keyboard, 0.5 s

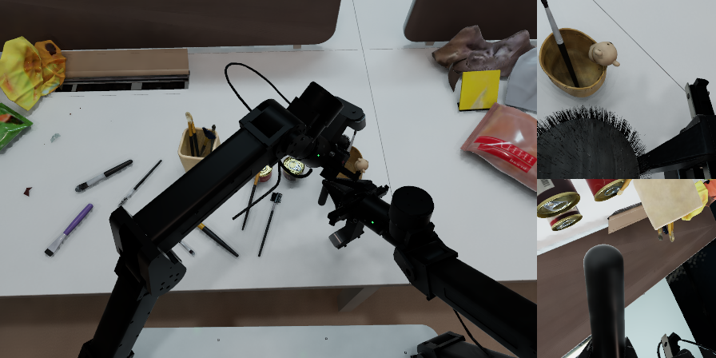R 120 691 344, -67 26 70, -73 -44 -53, 16. L 126 659 366, 52 83 19, 66 -25 -71, 19. Camera 849, 0 89 45, 100 0 0

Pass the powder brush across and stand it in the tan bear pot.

R> d18 r9 s25 k2 e1 j2 z17 L> d3 r10 w6 i2 l1 x19
